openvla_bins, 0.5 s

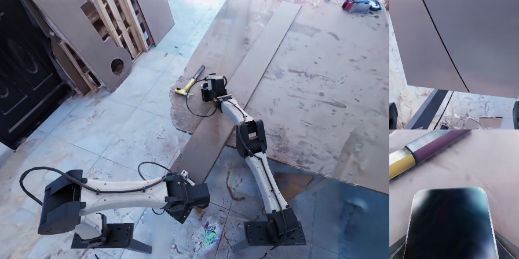R 76 -214 1129, -24 -38 89, 96 -25 15, 62. L -90 262 739, -18 37 91, 81 58 -7, 98. Camera 837, -1 -55 -83

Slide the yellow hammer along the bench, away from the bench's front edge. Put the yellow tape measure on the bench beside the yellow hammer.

128 127 128 128 128 128 54 127 128 128 127 128 129 255
